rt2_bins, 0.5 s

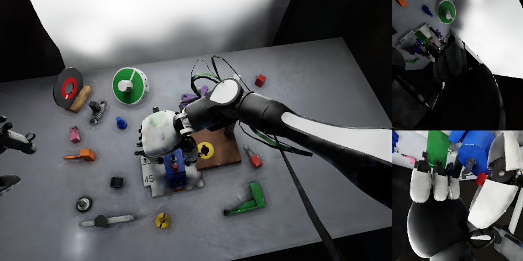R 431 41 42, -60 6 -80, -22 -97 8, 51, tips 43 111 70, 45 36 76, 27 74 4, 40 74 -9, 51 73 -27. L 418 315 192, -20 -64 -74, 79 -56 26, 43, tips 34 -107 71, 35 -38 73, 12 -75 5, 24 -77 -10, 38 -77 -26. Camera 224 18 640, 42 -7 -90, -16 -99 0

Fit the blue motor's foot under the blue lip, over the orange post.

0 125 127 124 129 103 127 248 128 128 128 128 128 128 128 128 128 128 128 128 128 128 128 128 128 128 128 128 128 148 128 128 128 128 128 128 128 128 128 128 128 128 128 128 128
